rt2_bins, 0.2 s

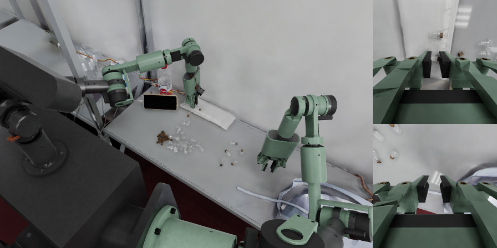R 465 -307 95, -1 0 -100, 41 -91 0, 21. L 631 127 39, 7 -4 -100, -100 -5 -7, 14. Camera -109 -328 953, 52 35 -78, 56 -83 0

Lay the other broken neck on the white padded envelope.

0 128 128 128 128 128 128 179 128 128 128 128 128 128 220
